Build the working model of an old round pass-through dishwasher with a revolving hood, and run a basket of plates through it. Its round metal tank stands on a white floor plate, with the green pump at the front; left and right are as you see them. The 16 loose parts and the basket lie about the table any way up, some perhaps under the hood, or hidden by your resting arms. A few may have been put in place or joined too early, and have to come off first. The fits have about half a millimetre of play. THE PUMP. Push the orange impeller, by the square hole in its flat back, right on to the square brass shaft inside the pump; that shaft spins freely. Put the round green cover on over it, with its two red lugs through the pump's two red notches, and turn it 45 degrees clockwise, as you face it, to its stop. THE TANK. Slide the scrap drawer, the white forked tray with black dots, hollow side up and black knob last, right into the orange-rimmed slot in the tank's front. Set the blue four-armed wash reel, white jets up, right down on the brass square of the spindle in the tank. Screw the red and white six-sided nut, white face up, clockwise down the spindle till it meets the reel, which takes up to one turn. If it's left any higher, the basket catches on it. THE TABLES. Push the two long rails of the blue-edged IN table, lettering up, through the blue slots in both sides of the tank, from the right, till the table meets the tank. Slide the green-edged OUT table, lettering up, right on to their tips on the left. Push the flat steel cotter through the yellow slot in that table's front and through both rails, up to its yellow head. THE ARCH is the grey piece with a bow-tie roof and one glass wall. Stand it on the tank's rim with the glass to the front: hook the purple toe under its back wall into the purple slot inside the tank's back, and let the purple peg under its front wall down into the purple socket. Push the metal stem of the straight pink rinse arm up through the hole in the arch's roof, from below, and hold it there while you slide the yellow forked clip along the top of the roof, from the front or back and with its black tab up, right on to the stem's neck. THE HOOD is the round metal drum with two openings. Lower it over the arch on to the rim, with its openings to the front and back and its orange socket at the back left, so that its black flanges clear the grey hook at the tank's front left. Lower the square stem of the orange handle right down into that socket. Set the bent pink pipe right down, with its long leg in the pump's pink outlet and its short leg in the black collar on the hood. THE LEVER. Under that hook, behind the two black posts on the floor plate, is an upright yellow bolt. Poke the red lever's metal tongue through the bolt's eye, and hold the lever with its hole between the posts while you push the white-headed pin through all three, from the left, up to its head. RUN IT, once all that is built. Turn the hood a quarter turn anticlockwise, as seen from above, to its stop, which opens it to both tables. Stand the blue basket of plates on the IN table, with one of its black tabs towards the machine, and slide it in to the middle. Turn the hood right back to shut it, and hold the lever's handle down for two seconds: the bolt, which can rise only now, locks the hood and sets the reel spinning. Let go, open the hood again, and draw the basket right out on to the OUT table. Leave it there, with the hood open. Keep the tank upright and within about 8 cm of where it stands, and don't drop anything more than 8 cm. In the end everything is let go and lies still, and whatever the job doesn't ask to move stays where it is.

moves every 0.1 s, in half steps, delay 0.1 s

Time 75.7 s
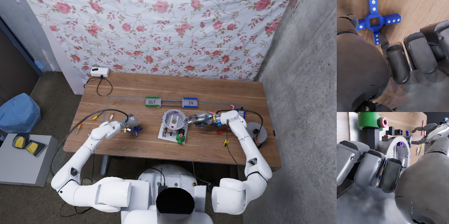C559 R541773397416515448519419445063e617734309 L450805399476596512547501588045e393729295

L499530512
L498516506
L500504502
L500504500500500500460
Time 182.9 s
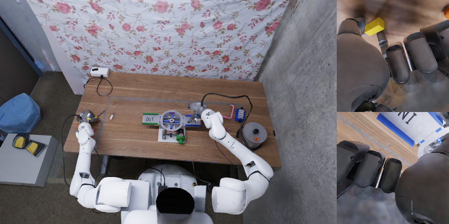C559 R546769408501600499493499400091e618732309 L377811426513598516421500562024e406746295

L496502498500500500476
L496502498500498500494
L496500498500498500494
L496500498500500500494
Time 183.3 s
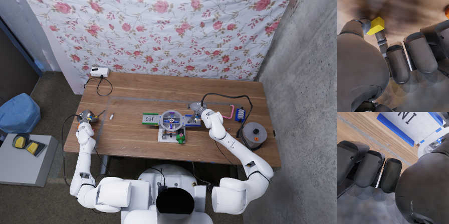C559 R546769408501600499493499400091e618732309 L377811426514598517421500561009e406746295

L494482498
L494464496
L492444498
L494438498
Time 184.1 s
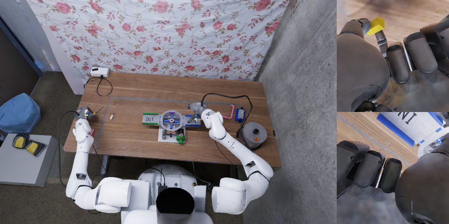C559 R546769408501600499493499400091e618732309 L377799426514598517421500562009e403743293

L494502496
L494502496
L494502496
L494502496
L494502496
L496502496
L496502498
hold
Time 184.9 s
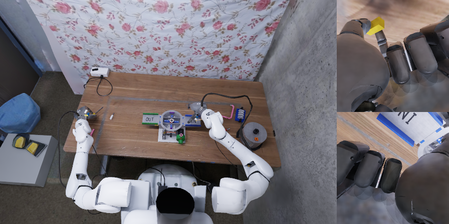C559 R546769408501600499493499400091e618732309 L377800426514598517421500562009e403743292

hold
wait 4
R480502495494496508500 L505480478494500492494
R462504492487494519500 L508464454489500480494
R458502496485492523500 L501450444489498479494
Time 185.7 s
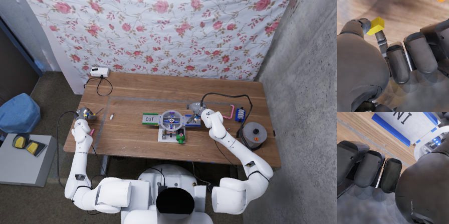C559 R543770407496600495496495400091e617733309 L378798423519597513422507562009e402742291

R462502498487494523500 L499452440487498481494
R464502500489494521500 L503454444487498481494
R462506496487492521500 L503456444487498481494
R462506496485494521500 L503454444487500479494
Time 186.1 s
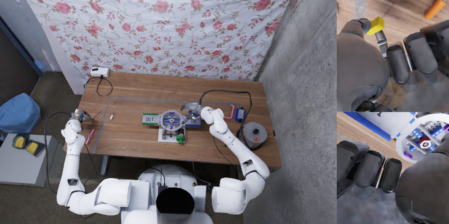C559 R535770405481597484503485401091e615735311 L379789411534594504424525559009e397738284

R464506496485494521500 L501456446489500480494
R462504496487492521500 L501454446489498480494
R460502498487494521500 L509456441485498479494
R462502498487494521500 L510458447485500481494
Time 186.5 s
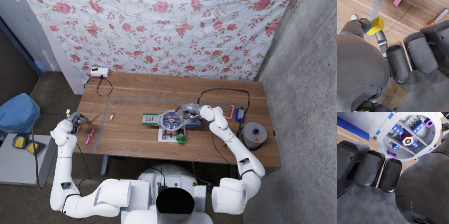C559 R526771404468591473511475404091e611738312 L382780399549587495429543556009e394733280

R462504496487494521500 L516458451485500483494
R462504498485494523500 L524458449483500483494
R460504498487492521500 L526460453485502483494
R462506498487492521500 L528462455483504483494
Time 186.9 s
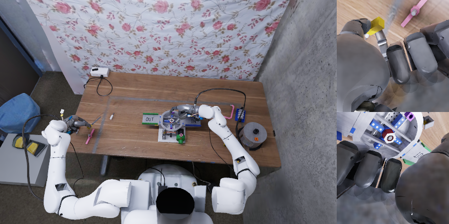C559 R518772402456581462521468408091e606740315 L386772389561578485437559550009e390728278

R460506494485492521500 L532464452481504483494e476448491
R462508494485494521500 L532464456481502485494e475442489
R460506494487494521500 L530468453479502487494
R458508494485492521500 L536466452481504485494
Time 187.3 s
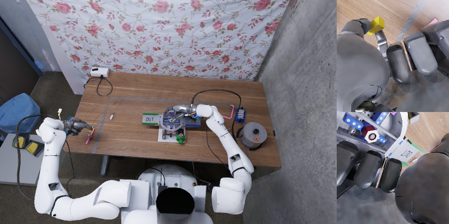C559 R510773401447570452531463412091e600743318 L393764380570566473447573543009e387719277

R460508494485492521500 L534466454483504485494
R466506496487494519500 L534466454481504485494e486444493
R470506495489494517500 L538466454479504483494e486438495
R470506495491494514500 L528470455479504487494
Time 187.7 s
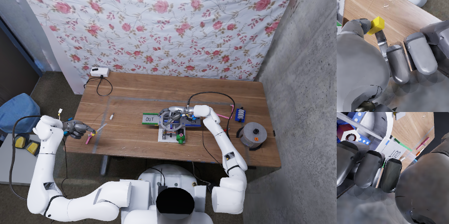C559 R502773400441557443541460418091e594744320 L402756370577552463459585534009e384711276

R484504499494498506500 L532470454481504485494
R496502500 L536466454481502485494
L534470454479502485494
L544484462481498485494
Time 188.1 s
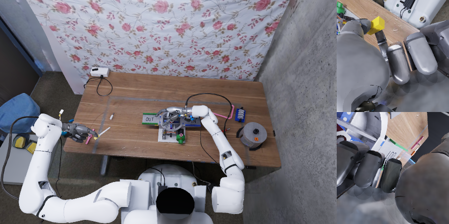C559 R499774399439552440544459420091e591745322 L410749361581537455471593523009e383703275

L555498467481494485494
L561502471485494485494e500484492
L560520489491490488494e500490490
L556538503494486494494
